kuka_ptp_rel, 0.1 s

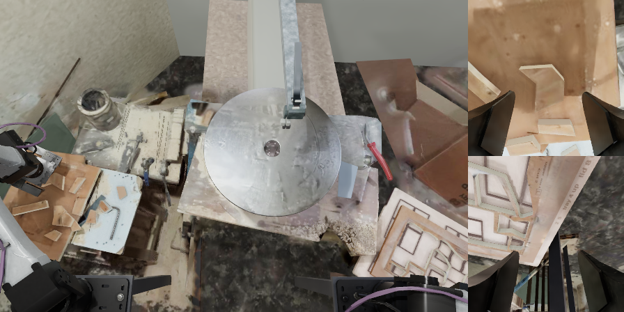R joints -98 156 66 2 0 5, -38 -600 -251, 0 -3 -100, -97 23 -1, 70. L joints 38 167 83 16 -12 -26, 329 590 -277, 18 40 -90, 92 -40 0, 81. Camera 55 1 738, 32 0 -95, 1 -100 0

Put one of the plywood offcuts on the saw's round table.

R: GRIP(70.5)
L: PTP_REL {A1 -0.01, A2 1.34, A3 1.08, A4 0.23, A5 0.00, A6 0.00}
